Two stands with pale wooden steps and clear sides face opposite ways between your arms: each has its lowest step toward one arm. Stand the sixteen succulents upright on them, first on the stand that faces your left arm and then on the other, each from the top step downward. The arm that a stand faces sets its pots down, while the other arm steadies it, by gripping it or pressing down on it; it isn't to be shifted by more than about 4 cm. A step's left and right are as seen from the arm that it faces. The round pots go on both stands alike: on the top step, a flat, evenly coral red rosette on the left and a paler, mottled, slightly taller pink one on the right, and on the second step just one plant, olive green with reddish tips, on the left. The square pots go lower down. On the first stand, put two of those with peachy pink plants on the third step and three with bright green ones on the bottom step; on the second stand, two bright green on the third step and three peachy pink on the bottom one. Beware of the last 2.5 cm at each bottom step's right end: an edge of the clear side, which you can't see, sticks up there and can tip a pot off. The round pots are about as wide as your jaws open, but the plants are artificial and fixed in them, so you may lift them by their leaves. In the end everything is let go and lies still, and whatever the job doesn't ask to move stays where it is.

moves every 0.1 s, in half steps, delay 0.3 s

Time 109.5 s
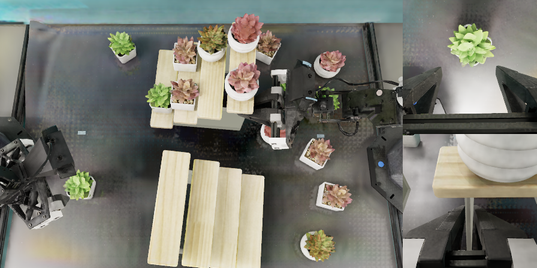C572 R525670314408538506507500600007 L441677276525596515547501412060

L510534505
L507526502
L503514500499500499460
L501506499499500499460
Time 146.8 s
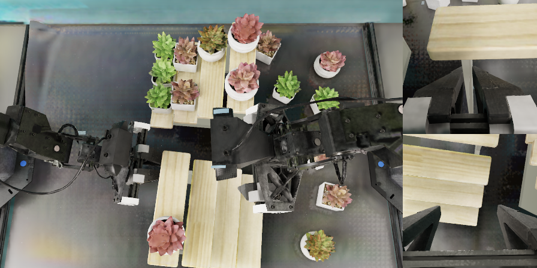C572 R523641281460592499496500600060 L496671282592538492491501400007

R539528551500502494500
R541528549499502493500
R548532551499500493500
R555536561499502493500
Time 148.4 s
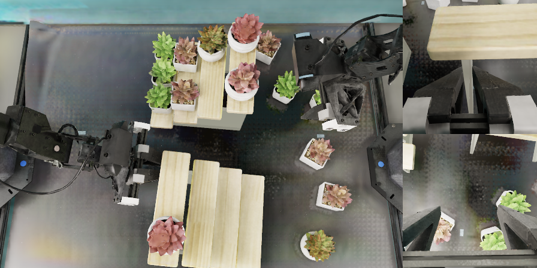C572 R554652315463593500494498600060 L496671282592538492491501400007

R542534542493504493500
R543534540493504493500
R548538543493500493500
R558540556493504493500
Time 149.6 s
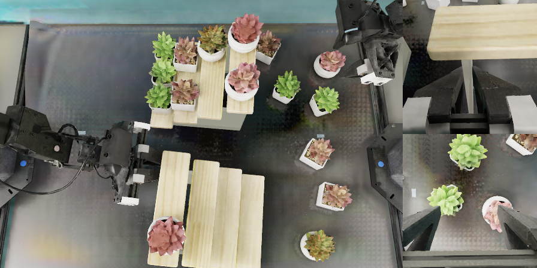C572 R578662340466594501493496600060 L496671282592538492491501400007

R540530540492504497500
R530528532492504500500
R522528529493502501500
R520528528493502501500
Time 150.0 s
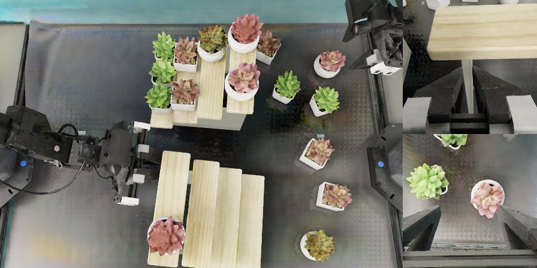C572 R585666347468595500493498600060 L496671282592538492491501400007

R518524525494502500500
R515520519494502500500
R512520516494502500500
R508516512494502500500
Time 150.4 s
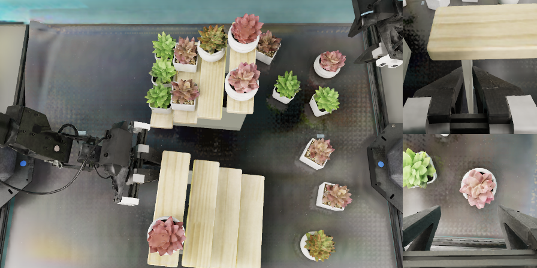C572 R589669351468595499492499600060 L496671282592538492491501400007

R503520506493502501500
R497524503494502503500
R497526503493502501500
R497526497493502501500
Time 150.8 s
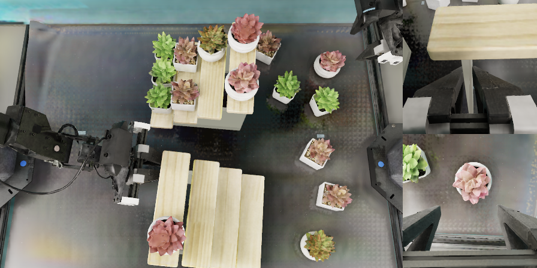C572 R590670353468595499492499600060 L496671282592538492491501400007

R499524493492502500500
R500520492492502500500
R500520492492502500500
R502520490492502500500
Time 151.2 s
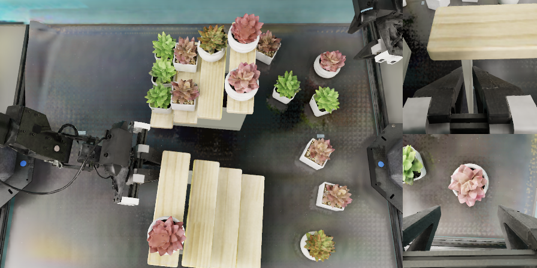C572 R589672355467594500492497600060 L496671282592538492491501400007

R500520489492502500500
R500520489492500500500
R500514492494500500500
R502508496
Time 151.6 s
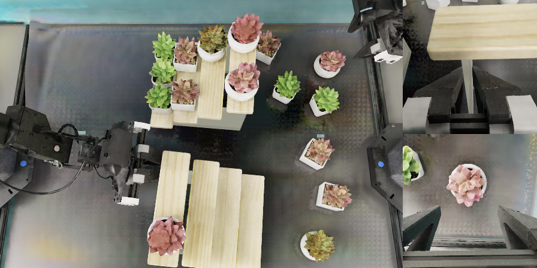C572 R589672355467595500493498600060 L496671282592538492491501400007

R503506497
hold
hold
hold
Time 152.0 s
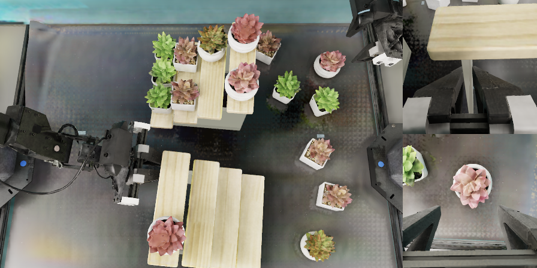C572 R589674354467594497493501600060 L496671282592538492491501400007

hold
R490528504
R478554509
R476558509
R477550502
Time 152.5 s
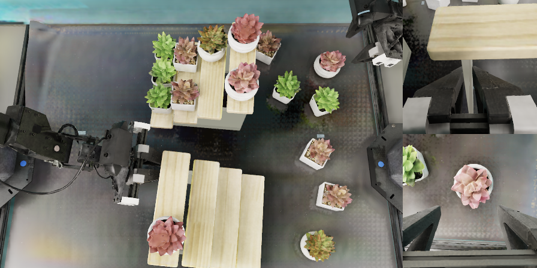C572 R589675354467594497493501600060 L496671282592538492491501400007

R480544502
R483534499
R486526497
R492514497500498500460
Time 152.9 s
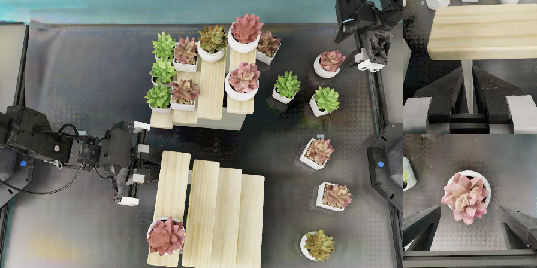C572 R586685356467594498494500600060 L496671282592538492491501400007

R494504497500498500460
R496500498500498500460
R496500496499498499460
R496500498500498500460
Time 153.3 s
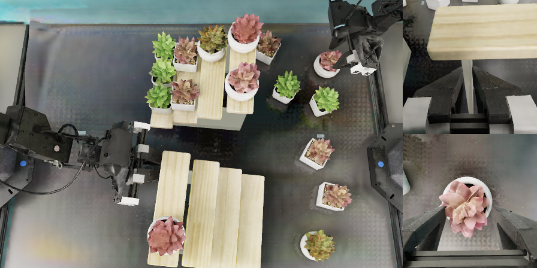C572 R585688356467594497494501600041 L496671282592538492491501400007

R496500498500498500460
R494486497
R496472498
R497436500
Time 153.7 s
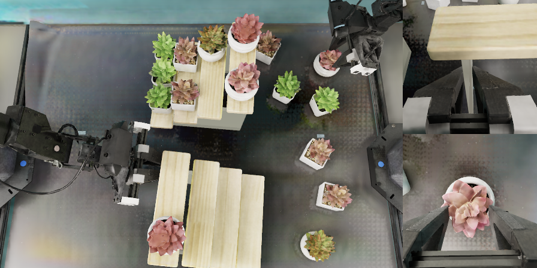C572 R585688356467594497494501600041 L496671282592538492491501400007

R498402510
R497422511
R498454513
R498478510
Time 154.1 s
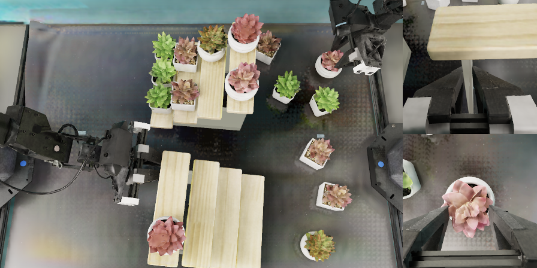C572 R585681354468595494493503600041 L496671282592538492491501400007

R497484511
R497484511
R497484514506502503490
R497488508
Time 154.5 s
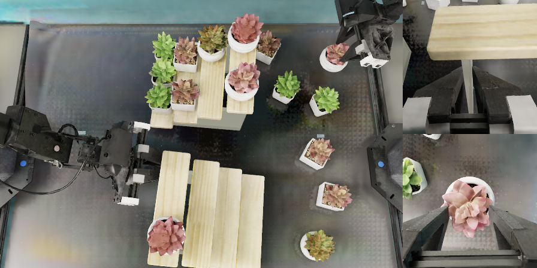C572 R585678354468595494492503600041 L496671282592538492491501400007

R500494506
R501496504
hold
hold
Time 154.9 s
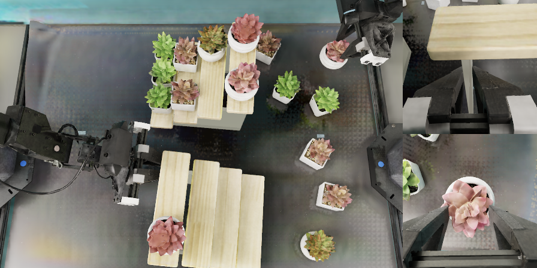C572 R584676355467594496492501600041 L496671282592538492491501400007

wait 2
R495482474
R488464449
R474462428
R464468421
R463472422496496496490
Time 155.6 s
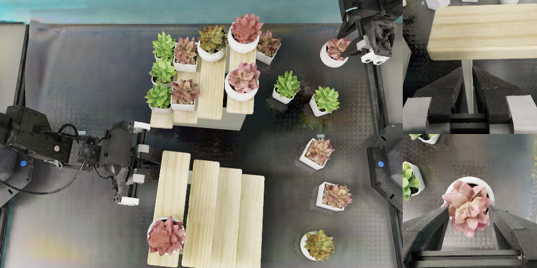C572 R583672353466594499495499600041 L496671282592538492491501400007

R478486444496496496490
R476488445497496497490
R472484444
R461476432
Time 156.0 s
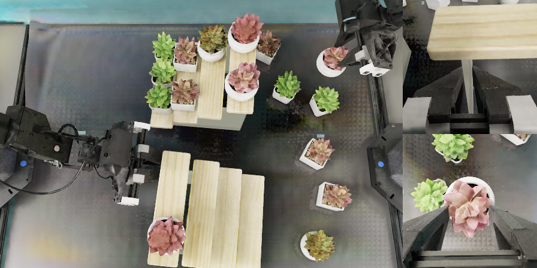C572 R577664342466594498493499600041 L496671282592538492491501400007

R472490450497494497490
R472486455
R465480454
R452470443
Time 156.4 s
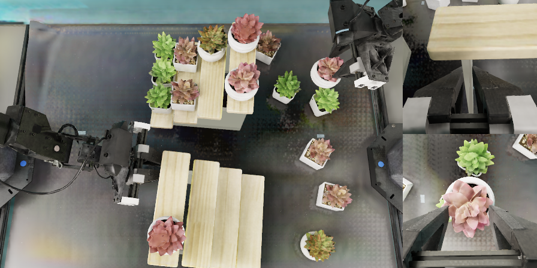C572 R571660333467594497493500600041 L496671282592538492491501400007

R460478458
R460478460
R456474459
R447470446
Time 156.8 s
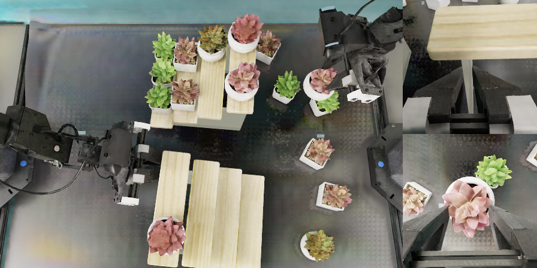C572 R565656324467594497493501600041 L496671282592538492491501400007

R444472443
R441472446
R441474449
R457484463
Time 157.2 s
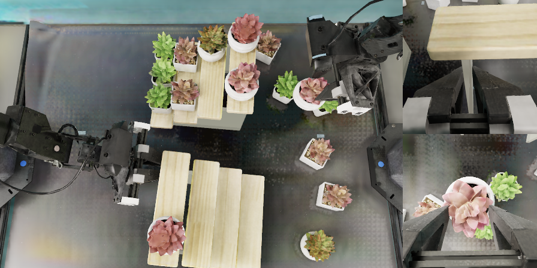C572 R557650316467594497494501600041 L496671282592538492491501400007

R457484463
R450480462
R439478450
R455486463
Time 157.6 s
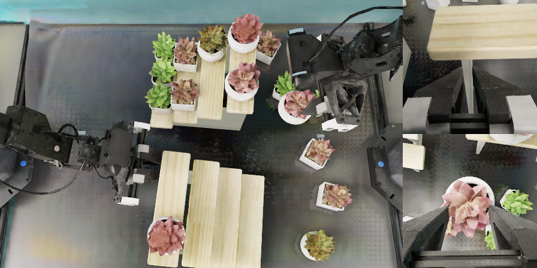C572 R550646309467594497494501600041 L496671282592538492491501400007

R453486465
R446482463501498499490
R435478451
R432480448
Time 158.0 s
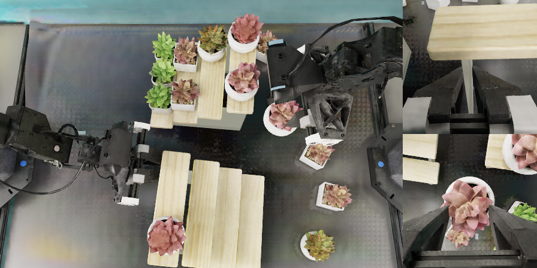C572 R541642302467594497494501600041 L496671282592538492491501400007

R431480450
R429482451
R449488463
R450490464
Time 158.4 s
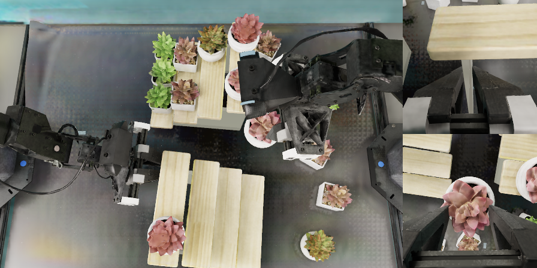C572 R530637294468595497493501600041 L496671282592538492491501400007

R439486461
R431484455
R425490452
R425494455
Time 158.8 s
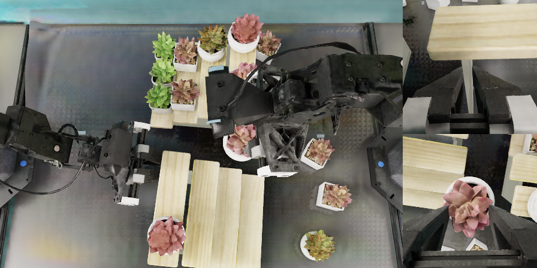C572 R521634288468595497493501600041 L496671282592538492491501400007

R424496456
R447496470
R453504476
R454508480
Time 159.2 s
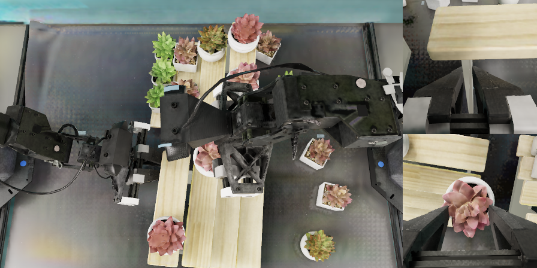C572 R508633280469595497493501600041 L496671282592538492491501400007

R454512480
R468510483
R476510486
R482514492
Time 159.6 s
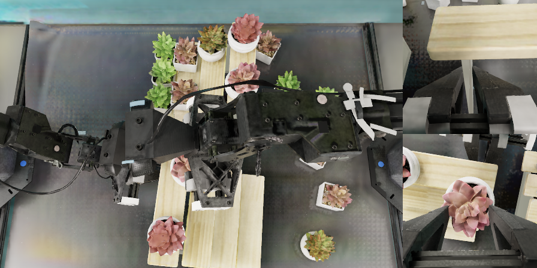C572 R500635277469595497493501600041 L496671282592538492491501400007

R483514494
R485510492
R490510495
R492510494
